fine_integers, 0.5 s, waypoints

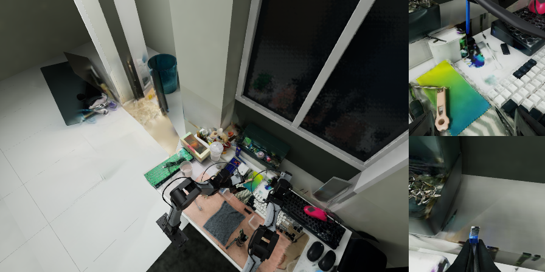R 683 -42 117, 89 24 -39, 26 -96 -1, 5. L 481 104 108, 75 -55 -37, -59 -81 0, 64. Camera -39 -81 1301, 41 42 -81, 71 -70 0
68251,-4159,11744,-24819,-3280,-16349,464,48050,10413,10848,22347,-7280,15062,6357

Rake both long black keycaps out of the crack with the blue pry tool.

68538,-4434,11172,-24786,-3239,-16530,0,48036,10420,10825,22349,-7281,15073,6314
